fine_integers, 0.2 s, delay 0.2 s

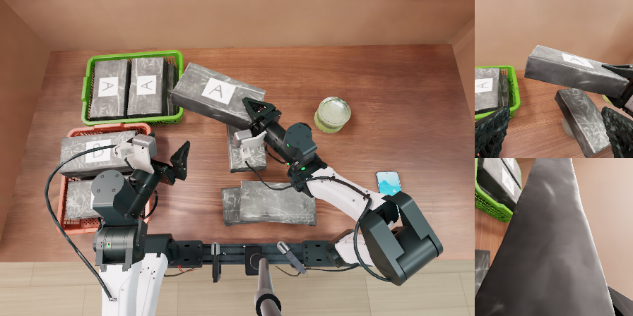R 364 17 256, 74 67 -3, 14 -11 98, 48. L 249 198 312, 91 -35 -22, -32 -93 17, 88. Camera 15 26 913, 31 2 -95, 0 -100 -2
36428,1713,25596,9601,17322,18187,4764,24945,19845,31188,22143,-2093,17050,8820

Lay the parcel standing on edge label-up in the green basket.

36087,4089,25127,7709,18097,18015,402,25082,19362,30930,21941,-3736,17646,8809
